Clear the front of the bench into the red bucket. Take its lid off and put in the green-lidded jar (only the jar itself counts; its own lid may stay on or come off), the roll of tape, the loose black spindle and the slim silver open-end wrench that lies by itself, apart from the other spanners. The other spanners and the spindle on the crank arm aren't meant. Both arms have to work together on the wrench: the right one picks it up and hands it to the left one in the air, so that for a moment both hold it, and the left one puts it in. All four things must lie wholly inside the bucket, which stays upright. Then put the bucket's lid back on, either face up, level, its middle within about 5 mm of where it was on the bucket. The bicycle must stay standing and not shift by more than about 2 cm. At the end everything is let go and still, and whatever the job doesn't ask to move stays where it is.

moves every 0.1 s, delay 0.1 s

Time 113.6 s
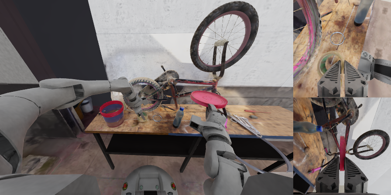C530 R596575350548501588501400501019e576593198 L495641388531594509531499405012e420525318 E500530

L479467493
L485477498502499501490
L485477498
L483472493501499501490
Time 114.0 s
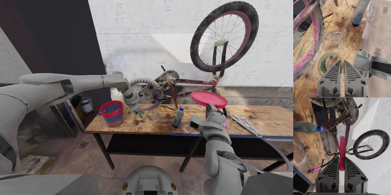C530 R596575350548501588501400501019e576593198 L489632385530595510532500405012e413520314 E500530

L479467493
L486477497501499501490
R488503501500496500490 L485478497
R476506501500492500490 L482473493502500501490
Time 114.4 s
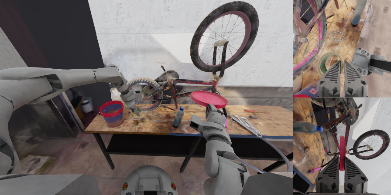C530 R595575351546501589501400500019e577592198 L482622381529595511533501405012e407514309 E500530

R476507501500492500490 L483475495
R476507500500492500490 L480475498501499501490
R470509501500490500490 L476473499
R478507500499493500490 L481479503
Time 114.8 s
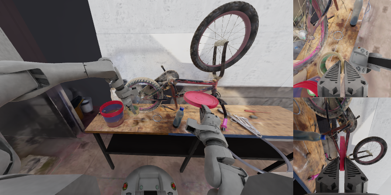C530 R584578351534501594501400500019e583589196 L474612378528595511533502406012e402509304 E500530

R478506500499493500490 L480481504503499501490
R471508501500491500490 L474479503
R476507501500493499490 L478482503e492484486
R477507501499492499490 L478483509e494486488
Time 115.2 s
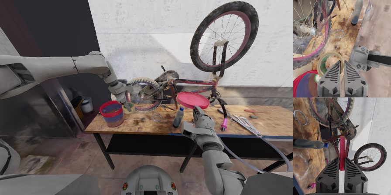C530 R575580352525501597501400500019e589586195 L465607377526596512534503406012e398505299 E500530

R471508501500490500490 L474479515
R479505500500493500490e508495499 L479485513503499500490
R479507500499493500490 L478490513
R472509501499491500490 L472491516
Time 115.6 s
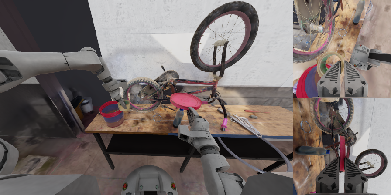C530 R567582352516501599501400501019e593584195 L458602381526595514534504406012e396502296 E500530

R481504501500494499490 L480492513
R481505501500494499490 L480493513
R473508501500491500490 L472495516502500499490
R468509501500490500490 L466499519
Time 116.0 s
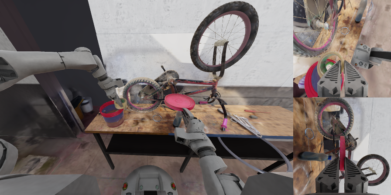C530 R558584353506501600501400501019e596583196 L449600385527595514534505406012e395502295 E500530

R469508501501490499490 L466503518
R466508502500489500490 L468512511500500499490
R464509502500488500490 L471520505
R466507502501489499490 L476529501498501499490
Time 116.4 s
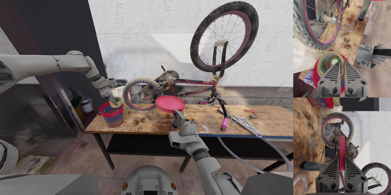C530 R545588353491502600502400502019e600582199 L436603390528595516534505406012e394504294 E500530

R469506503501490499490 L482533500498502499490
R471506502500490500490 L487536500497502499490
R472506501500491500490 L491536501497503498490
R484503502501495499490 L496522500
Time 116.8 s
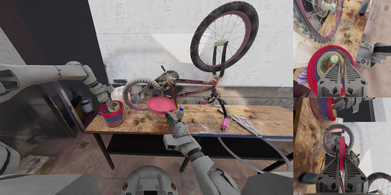C530 R533591354477501597501400502019e604582203 L429615391530594512532502405012e395509297 E500530

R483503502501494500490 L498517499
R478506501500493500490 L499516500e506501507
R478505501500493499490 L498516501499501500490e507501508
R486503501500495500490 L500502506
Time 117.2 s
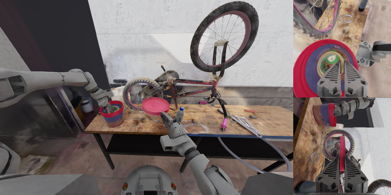C530 R525593354469501595501400501019e605583206 L428625389531594509531499405012e396512299 E500530

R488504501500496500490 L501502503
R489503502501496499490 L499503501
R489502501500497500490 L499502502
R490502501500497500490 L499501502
